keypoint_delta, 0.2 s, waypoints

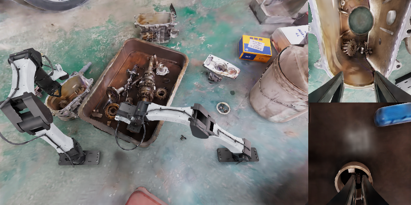R -116 903 330, -25 96 7, 26 0 97, 12. L -496 750 452, 0 100 -1, 82 -1 -57, 44. Camera 928, 0 88 47, 100 0 0

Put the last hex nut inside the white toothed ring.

R498491501494499494497499508 L500500500496500503504500498
